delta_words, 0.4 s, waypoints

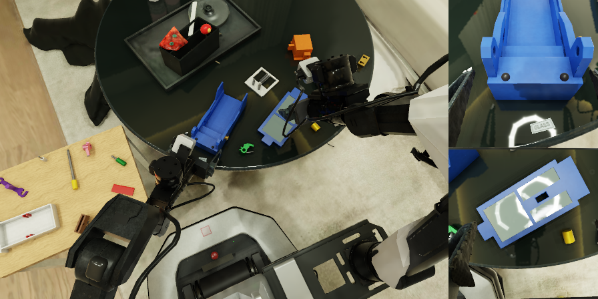R 192 596 332, -21 82 53, 93 -1 37, 101. L -60 696 266, 43 34 84, 89 1 -46, 101. Camera 742, 0 94 34, 100 0 0

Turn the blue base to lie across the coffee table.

R right 0 L right 10 down 7 away 17 tipnear 1
